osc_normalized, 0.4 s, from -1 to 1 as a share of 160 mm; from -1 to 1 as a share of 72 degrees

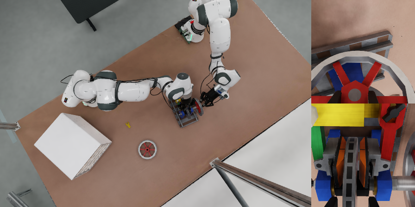R 510 39 157, 48 -8 -87, 18 98 1, 36. L 538 152 119, 10 -74 -66, 93 -17 33, 31. Camera 547 -258 1466, -16 9 -98, 56 83 -1

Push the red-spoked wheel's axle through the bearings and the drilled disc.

[0.001, 0.002, -0.001, 0.001, 0.000, -0.001, 0.19, -0.004, -0.053, 0.000, 0.011, 0.066, -0.001, 0.99]
